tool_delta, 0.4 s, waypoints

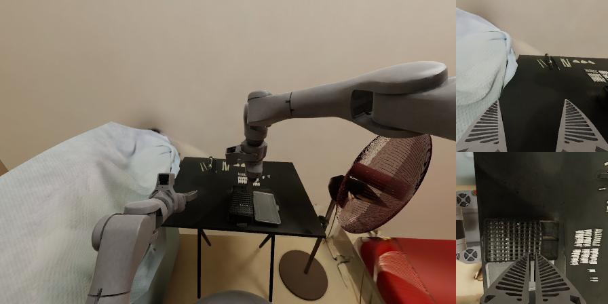R 87 513 573, 0 99 13, 9 -13 99, 8. L -191 515 557, 0 54 84, 100 0 0, 119. Base. Camera 598, 0 50 86, 100 0 0

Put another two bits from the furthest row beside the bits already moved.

R526454499513499502499 L500500500500500500500 B500500500
